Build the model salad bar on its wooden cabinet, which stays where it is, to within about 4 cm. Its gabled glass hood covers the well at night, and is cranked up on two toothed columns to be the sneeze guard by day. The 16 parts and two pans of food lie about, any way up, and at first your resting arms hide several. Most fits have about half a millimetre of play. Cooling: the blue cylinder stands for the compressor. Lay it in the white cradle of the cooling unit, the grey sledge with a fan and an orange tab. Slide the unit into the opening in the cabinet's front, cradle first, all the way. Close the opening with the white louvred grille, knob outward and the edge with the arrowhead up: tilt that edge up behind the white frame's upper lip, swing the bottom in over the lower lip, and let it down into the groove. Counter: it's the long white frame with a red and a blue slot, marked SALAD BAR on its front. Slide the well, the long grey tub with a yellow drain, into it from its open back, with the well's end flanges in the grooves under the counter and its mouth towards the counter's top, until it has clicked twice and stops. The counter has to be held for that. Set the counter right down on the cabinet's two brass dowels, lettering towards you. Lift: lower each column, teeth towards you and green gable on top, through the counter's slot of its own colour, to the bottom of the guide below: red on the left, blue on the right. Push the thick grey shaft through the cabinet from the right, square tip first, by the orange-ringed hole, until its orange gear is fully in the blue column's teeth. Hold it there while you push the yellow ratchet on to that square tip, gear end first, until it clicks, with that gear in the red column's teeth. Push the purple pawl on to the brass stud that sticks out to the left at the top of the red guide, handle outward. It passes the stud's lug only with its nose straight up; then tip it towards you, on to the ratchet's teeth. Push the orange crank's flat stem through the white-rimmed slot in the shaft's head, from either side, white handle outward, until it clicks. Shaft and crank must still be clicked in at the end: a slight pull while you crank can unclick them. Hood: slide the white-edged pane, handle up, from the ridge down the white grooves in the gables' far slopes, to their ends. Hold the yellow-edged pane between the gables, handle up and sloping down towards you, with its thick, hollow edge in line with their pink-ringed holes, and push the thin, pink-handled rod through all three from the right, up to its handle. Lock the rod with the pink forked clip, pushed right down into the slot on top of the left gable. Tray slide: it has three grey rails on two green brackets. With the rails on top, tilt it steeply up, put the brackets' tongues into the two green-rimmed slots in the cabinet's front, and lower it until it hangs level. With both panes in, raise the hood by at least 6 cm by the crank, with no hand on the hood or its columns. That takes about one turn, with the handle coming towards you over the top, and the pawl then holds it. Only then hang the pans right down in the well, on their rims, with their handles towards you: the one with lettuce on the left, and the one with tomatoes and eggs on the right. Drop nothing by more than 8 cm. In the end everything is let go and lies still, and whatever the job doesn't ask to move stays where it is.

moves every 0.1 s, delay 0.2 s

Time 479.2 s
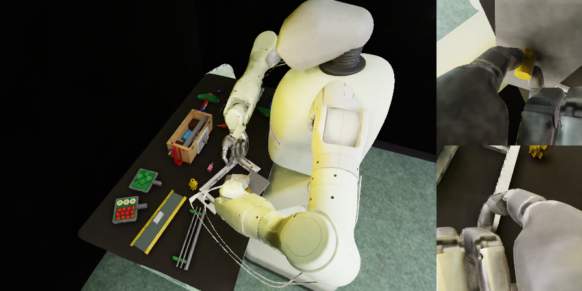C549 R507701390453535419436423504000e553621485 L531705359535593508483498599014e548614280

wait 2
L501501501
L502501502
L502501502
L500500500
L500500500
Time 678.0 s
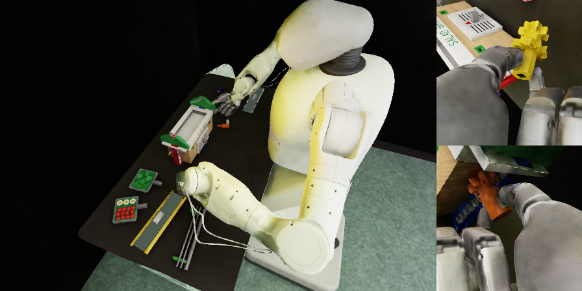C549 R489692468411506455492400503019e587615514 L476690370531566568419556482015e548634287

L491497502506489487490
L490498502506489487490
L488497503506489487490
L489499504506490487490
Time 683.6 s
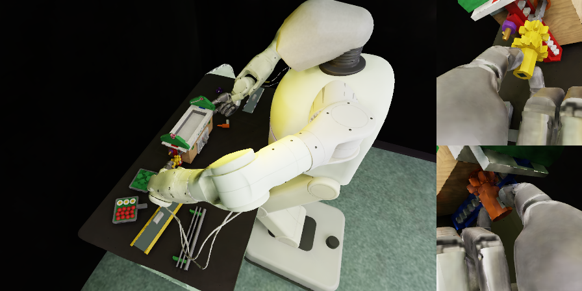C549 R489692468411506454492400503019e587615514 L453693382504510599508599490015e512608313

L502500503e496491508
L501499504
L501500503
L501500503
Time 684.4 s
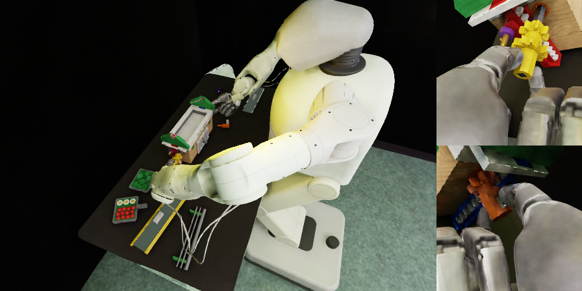C549 R489692468411506454492400503019e587615514 L454693385503510599508599490015e510605316

L502499505
L502499505
L500500500
L500500500
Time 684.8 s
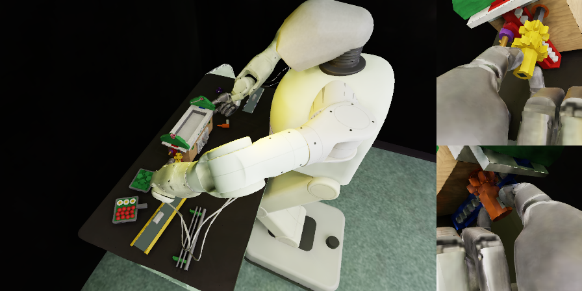C549 R489692468411506454492400503019e587615514 L454693385503510599508599490015e509604318

hold
hold
hold
L501500502
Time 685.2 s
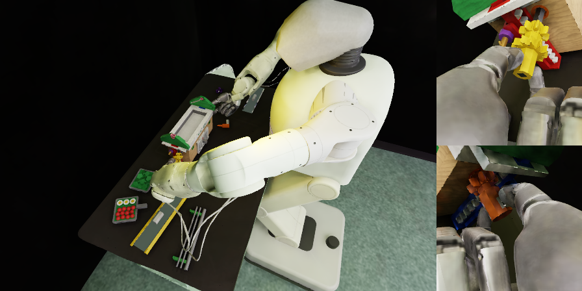C549 R489692468411506454492400503019e587615514 L454693386504510599508599490015e509604318

L501500503
L502500504
L500500500
L500500500
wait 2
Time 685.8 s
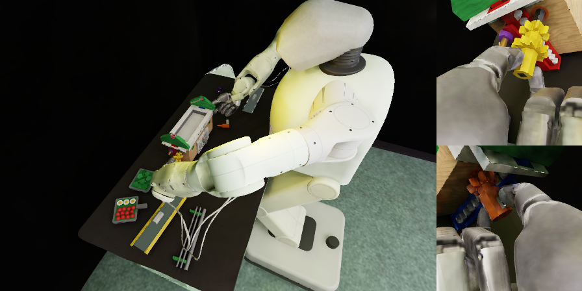C549 R489692468411506454492400503019e587615514 L454693386504510599508599490015e509604318

L501500502
L501500503
L502500504
L502499504
L500500500
L500500500
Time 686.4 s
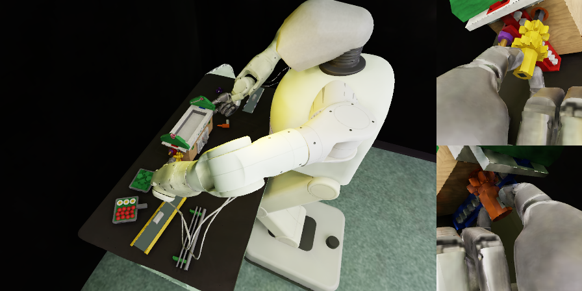C549 R489692468411506454492400503019e587615514 L455693387503510599508599490015e509604318

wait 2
L501500502
L501500503
L502500503
L500500500
L500500500
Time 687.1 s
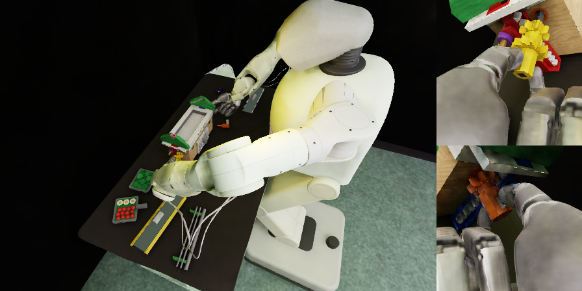C549 R489692468411506454492400503019e587615514 L455693387504510599508599490015e509604319

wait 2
L501500502
L501500503
L502500504
L500500500
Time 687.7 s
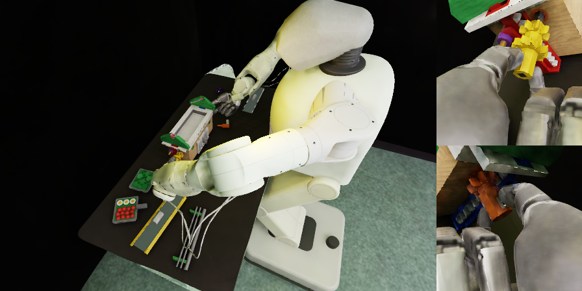C549 R489692468411506454492400503019e587615514 L455693387504510599508599490015e509604319

L500500500
hold
hold
R500500500499500497490 L500500501499500497490
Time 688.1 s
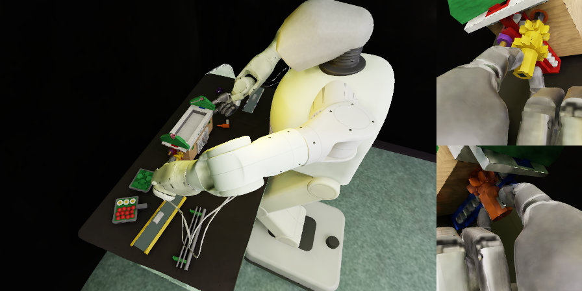C549 R489692468411506454492400503019e587615514 L455693387504510599508599490015e509604319

R500500500498500494490 L500500501498500494490
R500500500499500496490 L501500500498500497490
hold
hold
hold
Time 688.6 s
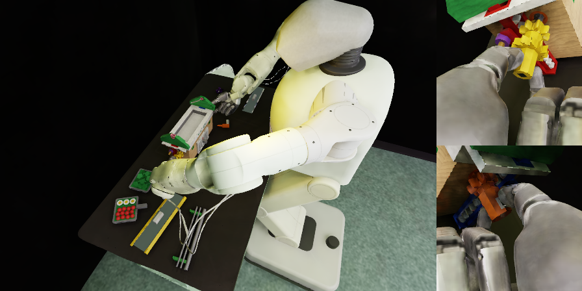C549 R489692468412509454487401504018e587614514 L455693388504512599513598488015e509604320

hold
L500500501
L501500502
L502500503
L501500503
L501499503e497494509
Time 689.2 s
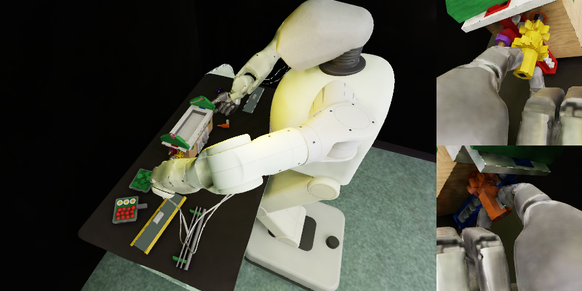C549 R489692468412509454487401504018e587614514 L455693388504512599513598488015e509603320

L502499503e497493510
L503499504
L502500504
L502500504
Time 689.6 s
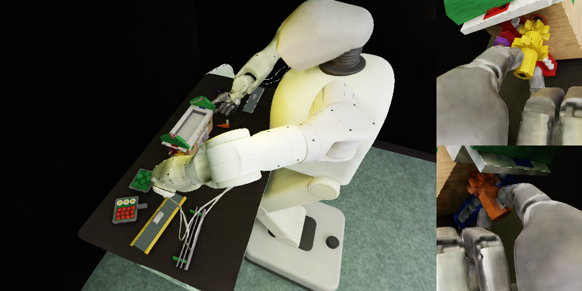C549 R489692468412509454487401504018e587614514 L456693389504512599512598487015e508601322

L502499504
L502499504
L502499503e498495509
L502499502e498495509
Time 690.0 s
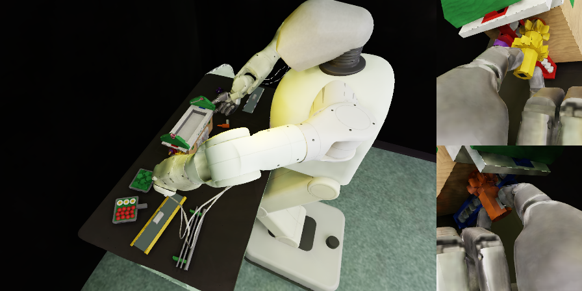C549 R489692468412509454487401504018e587614514 L456693390504512599512598487015e508601323

L501499502
L501499502
L501499502
L501499502
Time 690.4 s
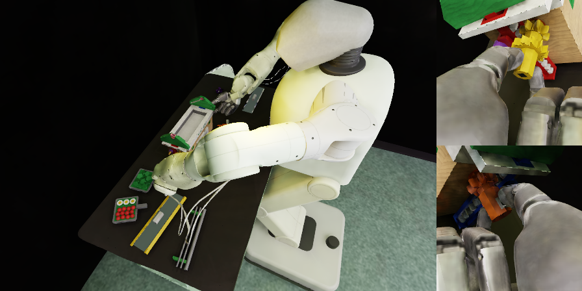C549 R489692468412509454487401504018e587614514 L456693390504512599512598487015e507600325

L501500501
L501500501
L501499502
L502499503
R500500499 L502499504
L502499504
L502499503
L502499503
L502499503
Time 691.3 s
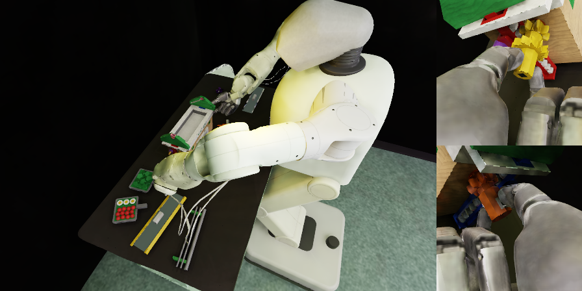C549 R489692468411509454487401504018e587614514 L456693390503513599512598487015e507600325

L502499503
L502499503
L502499503
L502499503
L502499503501501500516
L502499503501501500516
L502499503501501499512
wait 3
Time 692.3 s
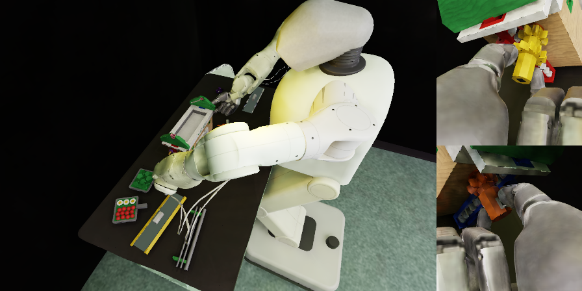C549 R489692468411509454487401504018e586614514 L457693391505512599513598488026e507600325

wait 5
R500501500500500500516
R500501500500500500516
R500500499500500500511
hold
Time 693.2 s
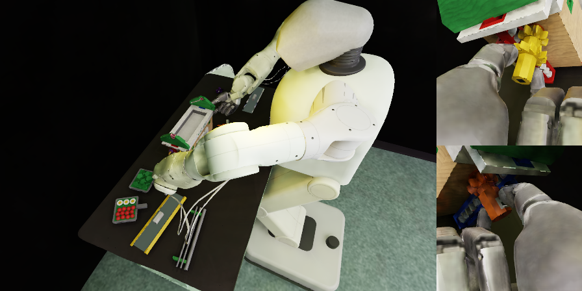C549 R488692468412509454487401505024e586614514 L457693391505512599513598488026e507600325

R500501502
R500502502
R501502502
R501502502
R501501502
R501501502
R500502503
R500502503
R501501502
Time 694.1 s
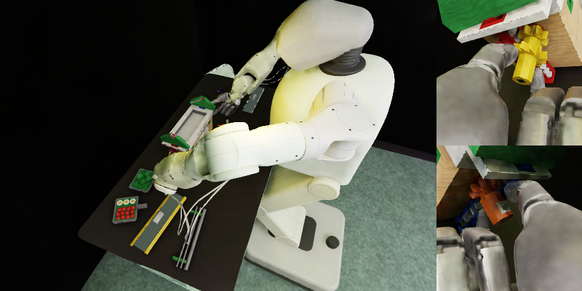C549 R488692467412509454488401505030e586614514 L457693391505512599513598488026e507600325

R501501501
R501502502
R501502502
R500502502
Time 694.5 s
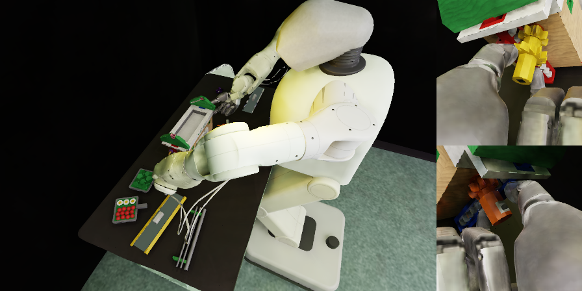C549 R488692467412509454488401505030e586614514 L457693391505512599513598488026e507600325

R500502502
R501501502
R501501502
R501502502
R501502502
R501501502
R500501502
R500502502
R501502502
R501502502
R501501502
R501501502
R501502502
R500502502
R500501502
R501501502
R501502502
R501502502
R501502502
R501501502
R500501502 L500500496
R500502502 L501499492
R501502502 L501498490
R501502502 L500498491
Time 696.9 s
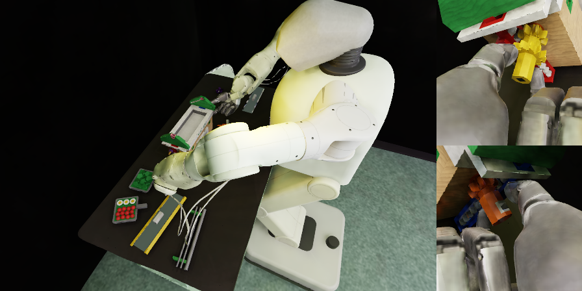C549 R488692467412509454488401505030e586614514 L457693390505512599513598488026e507600324

R501501502 L500499492
R501501502 L500499493e500494502
R501502502 L500499494e499494504
R500502502 L499498496
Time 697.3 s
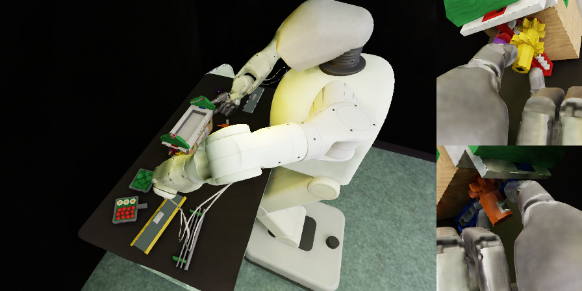C549 R488692467412509454488401505030e586614514 L457692387504512599513598488026e508599323

R500502502 L500499495
R501501502 L500499495
R501501502 L500499495
R501502502 L499499496
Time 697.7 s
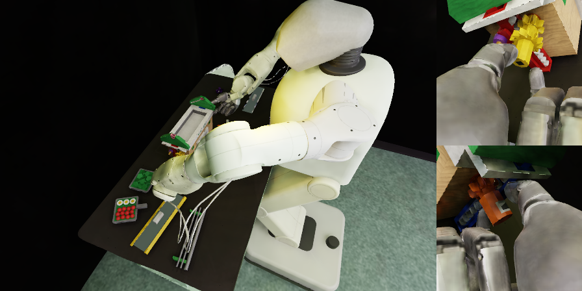C549 R488692467412509454488401505030e586614513 L457692385505512599513598488026e508598323

R501502502 L499500496e499495506
R500501502 L500500496e498495507
R500501502 L500499497
R501502502 L500499497
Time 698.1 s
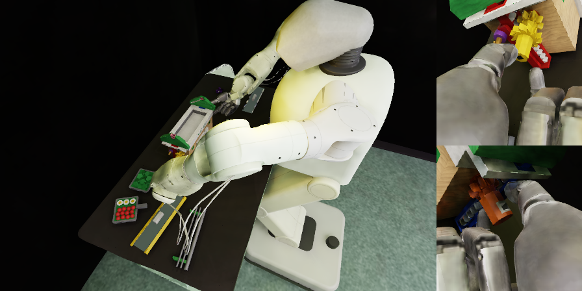C549 R488692467412509454488401505030e586614514 L457692383505512599513598488026e508597324

R501502502 L499499496
R501502502 L499499496
R501502503 L500499496
R500502503 L500500496e499496506
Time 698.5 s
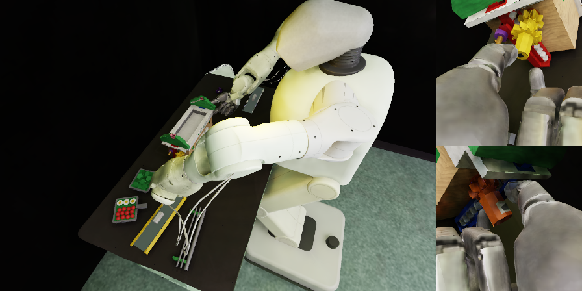C549 R488692467412509454488401505030e586614514 L457691382505512599513598488026e508596324

R500501502 L500500496e498496507
L499499498
hold
hold
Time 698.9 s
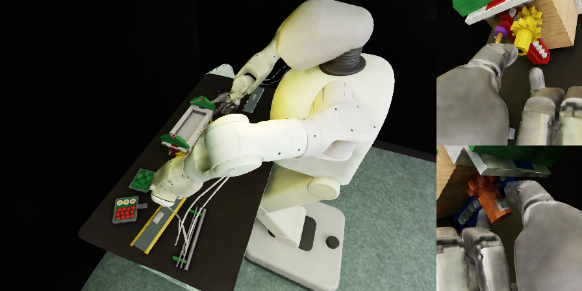C549 R488692467412509454488401505030e587614514 L457691380505512599513598488026e507595325

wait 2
R511499506e510497504
R531497515e529492510
R534496516e533491511
R517497509e517495505
R503498502
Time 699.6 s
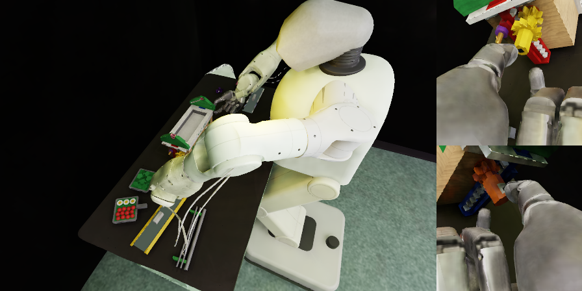C549 R496691471412509454487401504030e592612516 L457691380505512599513598488026e507595325

hold
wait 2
R500500501e500500500
R499502502502498501500e499500500
R499503504506495501500e498499500
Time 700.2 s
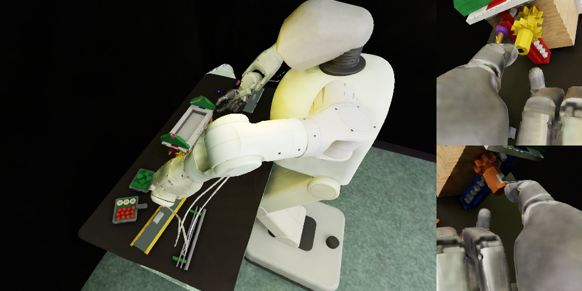C549 R499691472412509454487401504030e596611517 L457691380505512599513598488026e507595325

R500504505509493501500e497498500
R500506509511492501500e497497500
R500508511514490501500e496497499
R501510514516488501500e495496499
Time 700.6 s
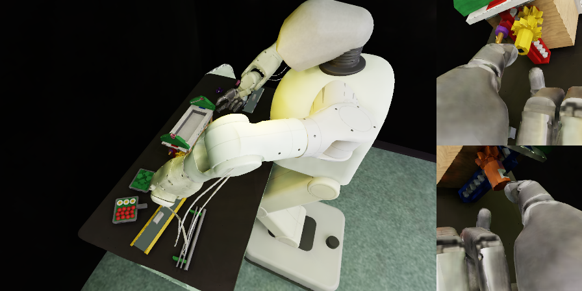C549 R499692474415513448489401493030e595610517 L457691380505512599513598488026e507595325

R501511517518487501500e495496499
R501511520520486500500e495496499
R502512524521486499500e495495499
R503512528522486499500e495494499
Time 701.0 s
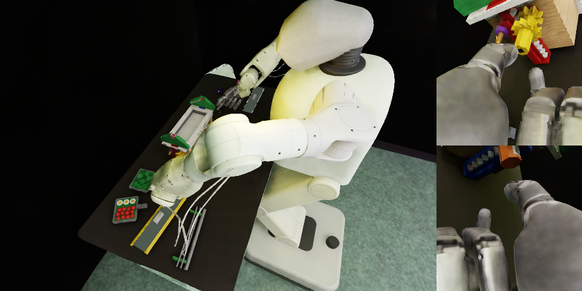C549 R499697481426526438494406467030e593609517 L457691380505512599513598488026e507595325

R503511531524486499500e494494499
R502510534524486498500e494494499
R502508538525487497500e495494499
R502506540525487497500e495494499
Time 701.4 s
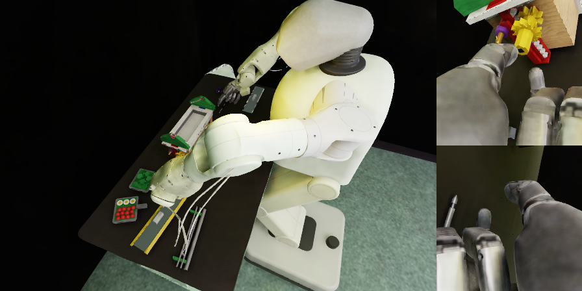C549 R501702493440550437503423436030e591606516 L457691380505512599513598488026e507595325

R501503542524488497500e495494499
R501501541523489497500e495494499
R501498540522491497500e496494499
R500495538521492497500e497495499
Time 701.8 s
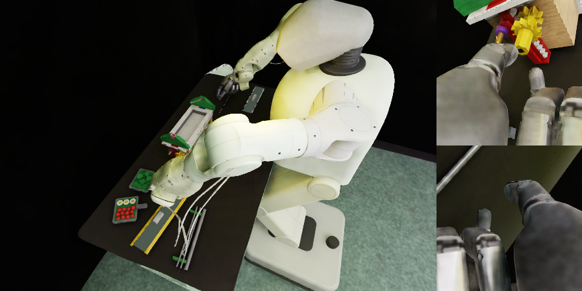C549 R502705511454573450515451414030e589604516 L457691380505512599513598488026e507595325

R499494534519493497500e497495499
R499494529516494497500e497496499
R499493524513495498500e498496499
R499495517509497499500e498497499
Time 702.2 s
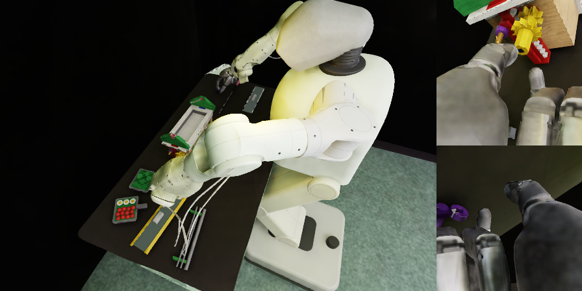C549 R502703527463588469524477406030e588602515 L457691380505512599513598488026e507595325

R499497510505498500500e499499500
R500499504e500500500
R500499501
hold
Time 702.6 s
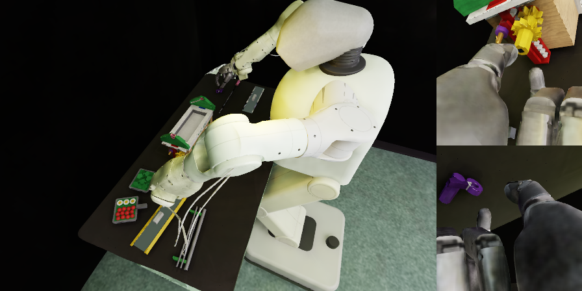C549 R502702533465591478528488405030e587601515 L457691380505512599513598488026e507595325

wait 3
R498503505505499498500e493501497
R493508515514496495500e481504493
R491507516516496494500e479505491
R495503506508498497500e490503495
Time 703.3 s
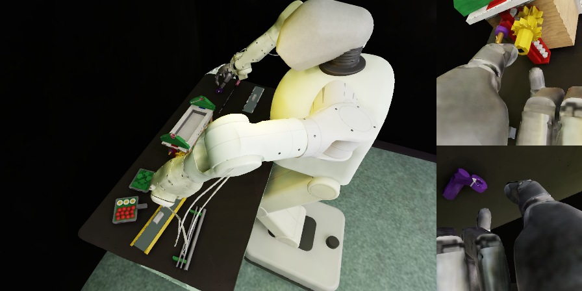C549 R501703536468593484529493405030e585601514 L457691380505512599513598488026e507595325

hold
hold
hold
hold
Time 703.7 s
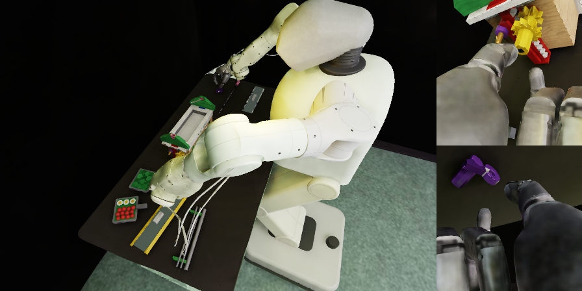C549 R500704538472596493532502405030e581602512 L457691380505512599513598488026e507595325

R500505500500503500493
R499509500500506500493
R499510499500506500500
R499509499500505500500
R499508499500505500500e486500492
R499505499500503500500e485496492
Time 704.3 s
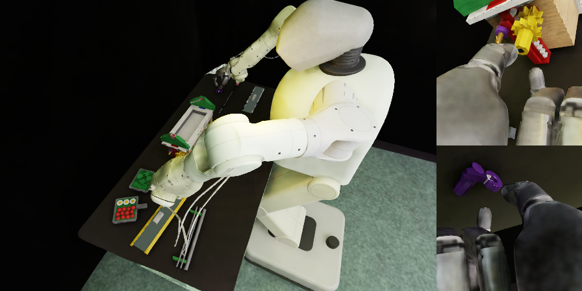C549 R499707538471596495525502403025e579604511 L457691380505512599513598488026e507595325

R497503499
R498505499
R498506499
R498505499500501500500
